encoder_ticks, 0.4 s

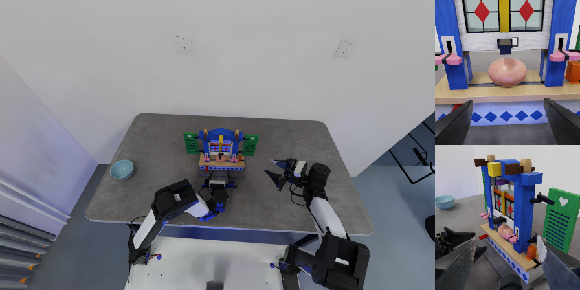R joints -14 70 37 17 -70 -15, 326 -214 243, 54 83 -13, 84 -55 -4, 60. L joints -59 125 51 71 -59 -3, 367 -1 96, 100 1 -8, 1 -100 0, 69. Camera -105 -5 890, 64 3 -77, 5 -100 1
1894,2843,2474,2241,1250,1882,60,1382,3475,2625,2859,1379,2015,69

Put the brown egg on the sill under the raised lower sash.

done
